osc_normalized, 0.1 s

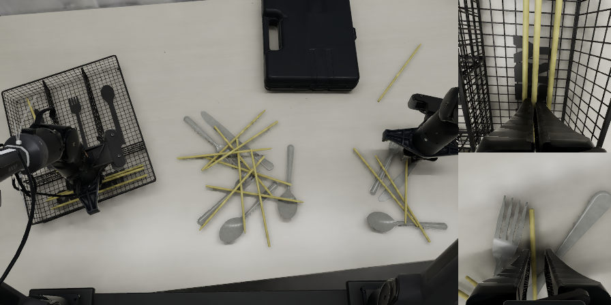R 312 -418 12, -1 0 -100, -25 -97 0, 15. L 259 261 18, -1 0 -100, -94 -34 1, 3. Camera -2 0 849, 37 -3 -93, -3 -100 2

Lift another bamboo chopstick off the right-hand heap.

[0.000, 0.000, 0.000, 0.000, 0.000, 0.000, 0.74, 0.000, 0.000, 0.000, 0.000, 0.000, 0.000, 1.00]
